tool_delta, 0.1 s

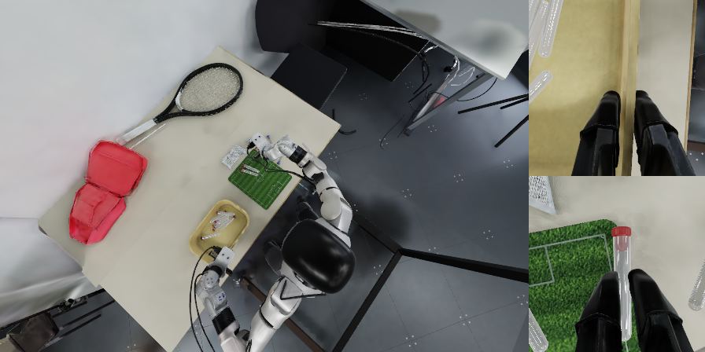R -13 853 320, -29 90 34, 76 -1 66, 10. L -140 830 -103, 24 83 50, 83 9 -54, 5. Camera 880, 0 97 24, 100 0 0

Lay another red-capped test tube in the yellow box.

R508498475501506501490 L500500500500500500495
